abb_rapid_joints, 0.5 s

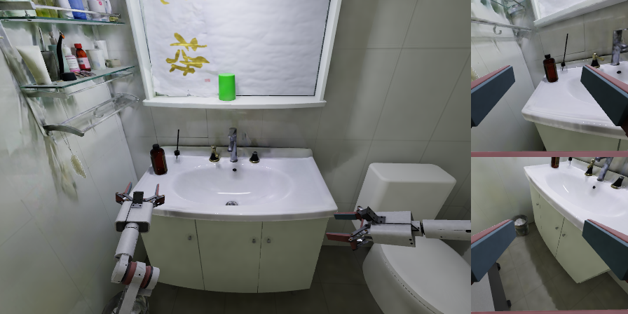R joints 165 -20 -164 -108 115 37 -35, 575 -266 145, 48 74 -47, 84 -54 3, 78. L joints -85 -109 110 -115 63 33 -23, 718 320 183, 98 18 0, 18 -96 -22, 78. Torso joints 445. Base. Head 0 30. Camera 109 0 643, 87 2 -50, 1 -100 -1
T_ROB_R: MoveAbsJ [165.5,-20.4,-163.5,-107.7,115.0,37.4,-35.1], vmax, fine, tool0;
T_ROB_R: g_MoveTo 77.8;
T_ROB_L: MoveAbsJ [-85.5,-109.3,110.5,-115.2,62.6,32.8,-23.1], vmax, fine, tool0;
T_ROB_L: g_MoveTo 78.2;
Set_torso [444.9];
Set_base [0.0,0.0,0.0];
Set_head [0.0,29.9];

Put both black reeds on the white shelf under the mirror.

Set_base [24.3,0.5,-0.2];
